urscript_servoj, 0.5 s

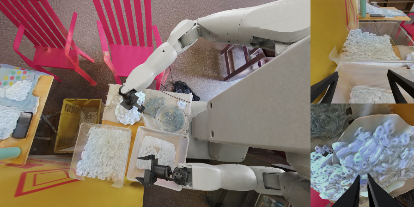R joints -38 -37 64 90 42 10 74, 541 -109 52, 5 9 -99, 54 83 11, 13. L joints -31 3 2 -126 4 26 0, 446 240 180, 93 -1 -36, -1 -100 1, 89. Camera 371 77 875, 1 -24 -97, -100 -5 0
servoj([-0.6612, -0.6435, 1.1191, 1.5675, 0.7290, 0.1812, 1.2978]) # right
rq_move(218) # right
servoj([-0.5396, 0.0600, 0.0385, -2.1990, 0.0706, 0.4571, 0.0008]) # left
rq_move(2) # left

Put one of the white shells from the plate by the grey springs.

servoj([-0.6638, -0.6529, 1.1113, 1.5844, 0.7256, 0.1642, 1.3060]) # right
rq_move(255) # right
